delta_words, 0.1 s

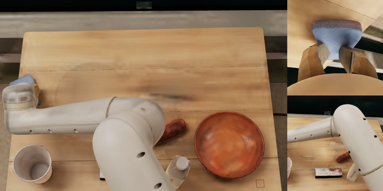R -374 1305 577, -21 81 55, -93 1 -37, 64. Camera 1326, 0 92 39, 100 0 0

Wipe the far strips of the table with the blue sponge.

R left 9 up 2 near 2 ccw 1 tipleft 1 close 6
